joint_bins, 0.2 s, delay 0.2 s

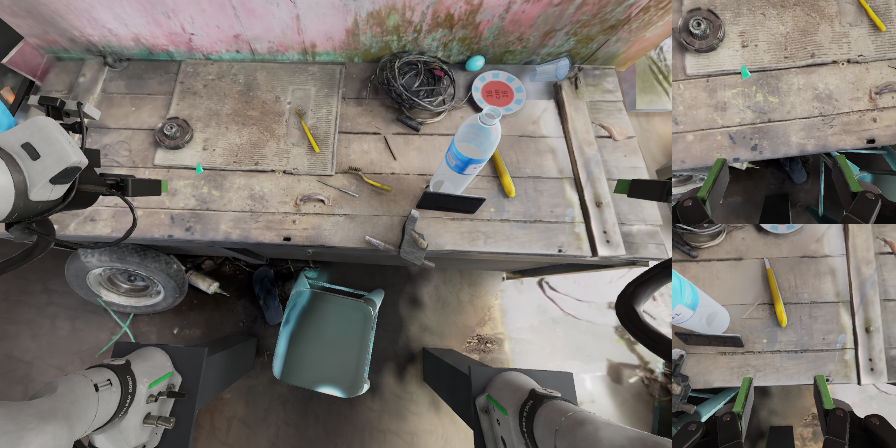R joints -1 -47 -8 -162 -3 144 -5, 412 -499 328, 48 0 -88, 2 -100 0, 57. L joints -5 -41 -11 -164 -5 148 -6, 402 350 283, 43 -4 -90, -7 -100 0, 91. Camera 213 -36 727, 28 4 -96, 6 -100 -3

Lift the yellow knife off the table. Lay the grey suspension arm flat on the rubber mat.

129 138 127 128 129 138 128 158 128 141 116 132 128 137 119 255
